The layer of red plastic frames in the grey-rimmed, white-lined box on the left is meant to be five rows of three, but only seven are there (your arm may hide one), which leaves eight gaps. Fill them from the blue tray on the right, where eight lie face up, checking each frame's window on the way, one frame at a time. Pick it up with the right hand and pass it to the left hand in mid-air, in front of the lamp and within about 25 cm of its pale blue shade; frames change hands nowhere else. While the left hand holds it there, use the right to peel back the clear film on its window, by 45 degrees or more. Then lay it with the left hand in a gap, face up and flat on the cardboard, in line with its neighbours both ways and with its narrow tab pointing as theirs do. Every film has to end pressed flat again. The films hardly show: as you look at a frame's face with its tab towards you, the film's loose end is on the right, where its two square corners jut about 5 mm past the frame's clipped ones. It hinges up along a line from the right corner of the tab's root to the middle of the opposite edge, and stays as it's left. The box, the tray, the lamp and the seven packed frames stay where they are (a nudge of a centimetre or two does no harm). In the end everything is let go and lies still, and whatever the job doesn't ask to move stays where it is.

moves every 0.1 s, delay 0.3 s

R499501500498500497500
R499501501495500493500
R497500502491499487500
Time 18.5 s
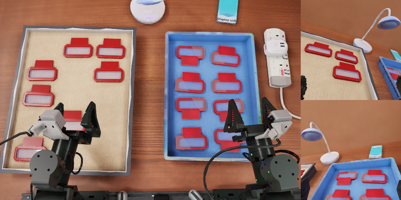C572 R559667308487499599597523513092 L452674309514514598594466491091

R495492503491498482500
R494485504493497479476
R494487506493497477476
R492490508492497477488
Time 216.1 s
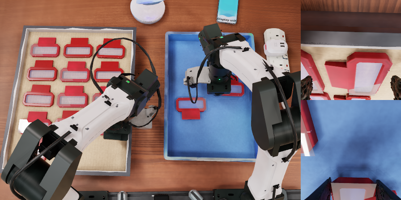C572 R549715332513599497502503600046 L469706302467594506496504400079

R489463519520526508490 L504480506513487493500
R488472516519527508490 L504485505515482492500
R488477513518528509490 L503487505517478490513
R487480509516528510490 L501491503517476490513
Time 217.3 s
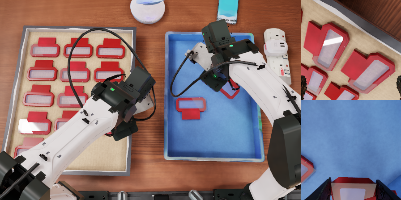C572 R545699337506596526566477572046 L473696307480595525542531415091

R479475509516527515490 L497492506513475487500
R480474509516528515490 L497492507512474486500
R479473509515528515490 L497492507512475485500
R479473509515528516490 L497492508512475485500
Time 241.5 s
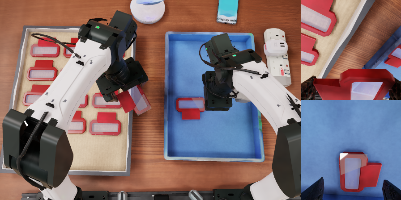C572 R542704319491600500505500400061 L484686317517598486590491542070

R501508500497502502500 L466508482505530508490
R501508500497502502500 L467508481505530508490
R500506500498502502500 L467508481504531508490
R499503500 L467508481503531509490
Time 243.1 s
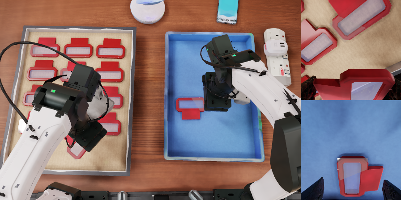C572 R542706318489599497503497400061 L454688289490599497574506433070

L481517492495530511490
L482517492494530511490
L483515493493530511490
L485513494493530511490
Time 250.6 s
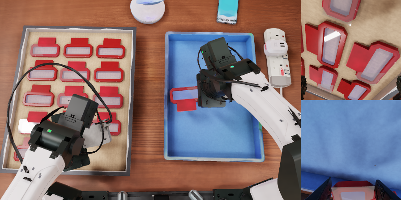C572 R536700322485598516504517402045 L444694287475594522525528407091

R496477513515502500490 L512498507512475486500
R497477513514502500490 L513498509511475485500
R496477514514502500490 L514498510511475485500
R495476515515502500490 L515498510510475484500
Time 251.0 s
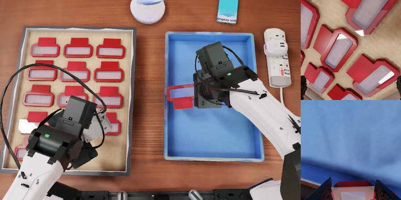C572 R534699324485596525505526404045 L447694291480593530549536421091

R494476514515503500490 L516498510510476483500
R494474514514503500490 L517498512510476483500
R494474514514503500490 L518498512509476483500
R494474516515503501490 L518498513508476482500
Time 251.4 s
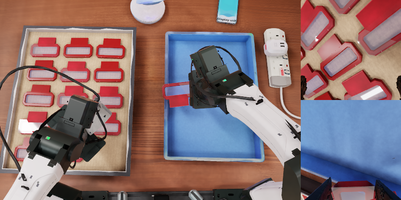C572 R530698325485593533506535406045 L451693295485592537571536439091

R494473516515503501490 L518499514507476482500
R495473514515503500490 L519499515506477481500
R494473514515503500490 L520499515506477481500
R494473514515503500490 L521498516506478480500
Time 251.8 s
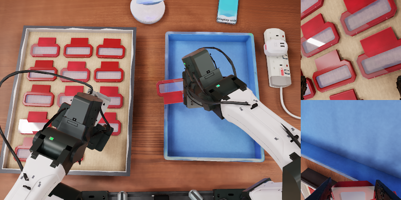C572 R526696328485589542507544410045 L457691302492588547589528463091

R495472515514504501490 L521498516505478480500
R495473515514504501490 L520498516505478479500
R495473515514504501490 L521497517504478479500
R495475514514503500490 L521496517504479478500
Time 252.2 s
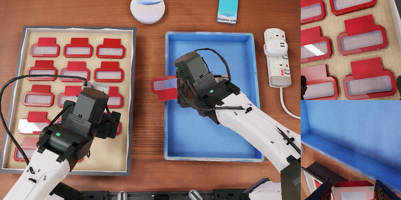C572 R522694330485586549508551414045 L462690308497585552597514482091

R497476513514503500490 L522496517504479478500
R498477513514504500490 L522493518505480477500
R499478512513504499490 L521494518504480477500
R499478512513504499490 L520494517503481477500
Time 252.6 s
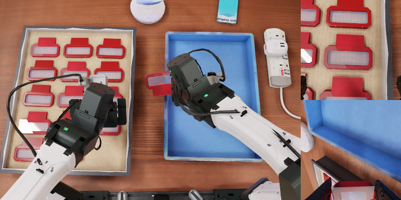C572 R518692332484580557508559420045 L467690314502582557600495503091

R499479512513504499490 L520495516503481477500
R500481511513503499490 L521494515503482476500
R501482511513503499490 L520495514502482475500
R502483510512503498490 L520496513501483475500
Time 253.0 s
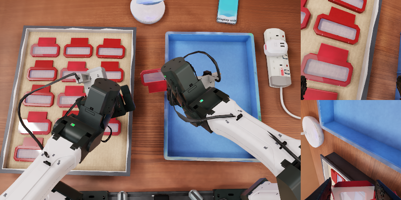C572 R515689334484574565508567426045 L473688320508577563594473520091

R502483510512503498490 L520498511500483475500
R503484510512503498490 L522500510500484475500
R504485509512503497490 L522501509499485475500
R505487508512503497490 L522503506498485475500
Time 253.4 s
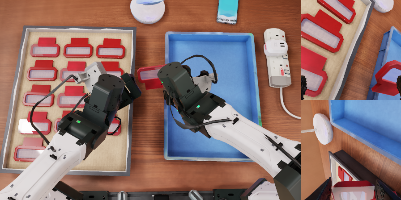C572 R513688335484568572507573432045 L478686326514570570580451533091

R504487508512503497490 L522505505498485474500
R506488508510503496490 L523505504497486474500
R506488507509503496490 L521506503496486474500
R506487507508503497490 L519505503496486474500
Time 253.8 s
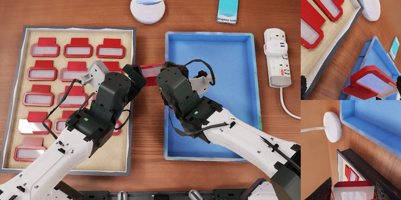C572 R512686336484560578506580440045 L485683331521563574560431541091

R506488507506503498490 L517505502496486474500
R506488507505503498490 L514507502496487474500
R505488507504502499490 L512507501496487474500
R505488507504502499490 L510510503495489478500
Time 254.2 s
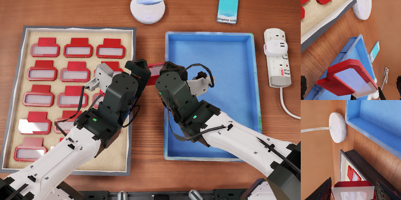C572 R512686336486556582508583444045 L491683333528556578534418547091

R504488506504502500490 L509511504495491482500
R503489505503502501490 L507511504495493487500
R501490504503501501490 L506511504496496492500
R500491503 L505510504497498495500
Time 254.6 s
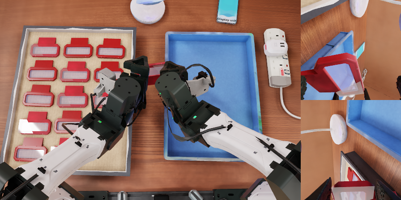C572 R512686337487555582509583445045 L495683335532549581507413550091

R500492503 L505509505498499497500
R499493502 L506508506498499498500
R498493501 L505508505
R496494500500499503490 L504506506
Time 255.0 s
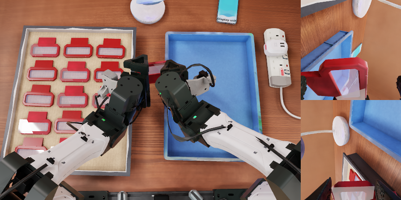C572 R513685337489554583510584447045 L496685337533548581498414551091

R495494500500498503490 L504501505
R495494500500498503490 L504499505
R495494500500499503490 L504499505
R496494500 L504499505
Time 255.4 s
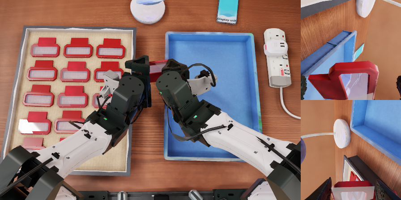C572 R514685338491554584510584447045 L497687337533549580498415553091

R496494500 L504500505
R496495500 L503500504
L502497503
R502509499 L501494502
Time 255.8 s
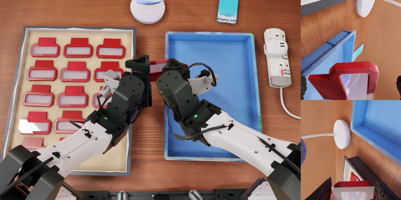C572 R514684338490553584509585447045 L497687338534549580497415553091

R503509500499501497490 L500496501
R503509500499501497490 L500497501
R503509500499501497490 L499498501
R503508499499501497490 L500498501
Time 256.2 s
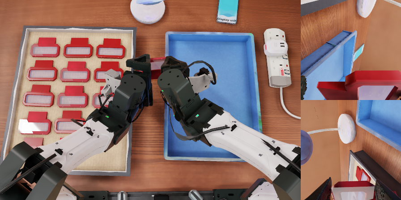C572 R512681338486552584506585448045 L497688338533549580497416553091

R503508500499501497490
R503507500
R502505499
R502503499
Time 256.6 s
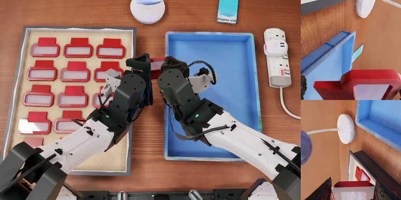C572 R512682338487552584506585448045 L497687339533549581496415553091

R501502499
R501502499
R501503499
R501503499
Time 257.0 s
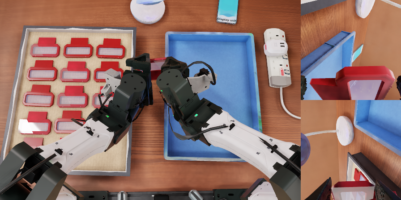C572 R513683338488553584507585448045 L497687339533549581496415553091

R501503499
R501502499
R500502499
hold
hold
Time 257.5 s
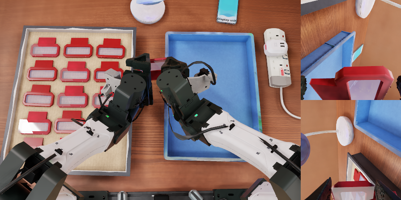C572 R513683338488553584508585448045 L497687339533549581496415553091

hold
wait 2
L500500499500500500464
L500500499500500500464
L500498500501500499484
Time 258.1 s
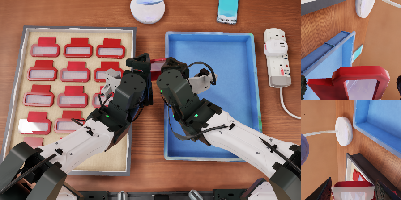C572 R513683338488553584508585447045 L497687339533549581496415553091

L500498500501501499485
L500498500501501500485
L500498500501501500485
R502501499500500500520
R504500498500500499520
R513498496500500499513
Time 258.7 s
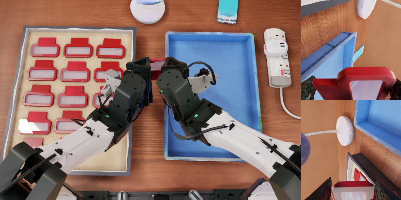C572 R513683338488553584507585448045 L497688338532550580497416554071

R520493495 L500502498498501501490
R523490494501497501500 L500502498492501500490
R523487496502495502500 L498501500487500499490
R514484500504491504500 L500494504483501496490
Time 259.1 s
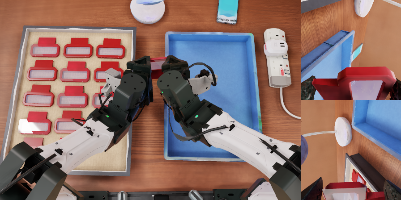C572 R514684337489553584509585447064 L498687339534549580497415553071

R505483500505487504500 L503489505480502494490
R499484500505484504500 L504489505478503493490
R497483500505483504500 L506490505478504492490
R496481500505482504500 L506496504476504492490
